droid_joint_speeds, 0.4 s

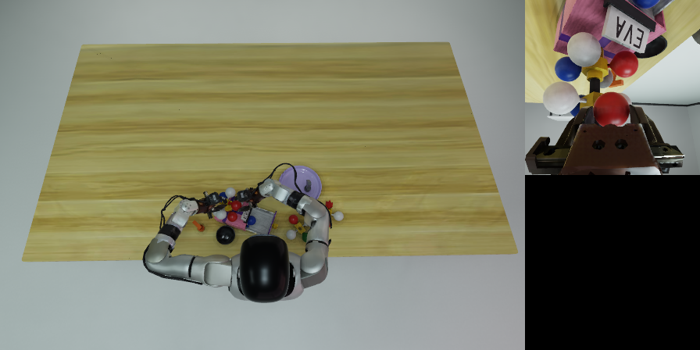R joints -67 -21 73 24 44 12 50, 253 108 171, -23 78 -59, -96 -27 1, 39. L joints -22 84 -43 -6 -50 6 -43, 261 165 175, 33 -67 -66, 90 43 2, 22. Camera -25 -7 1230, 36 2 -93, 1 -100 -2

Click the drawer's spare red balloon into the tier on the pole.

[-0.01, -0.06, -0.01, -0.10, 0.01, 0.02, -0.01, 1.00, 0.02, 0.00, 0.00, 0.01, 0.00, -0.03, 0.00, 1.00]
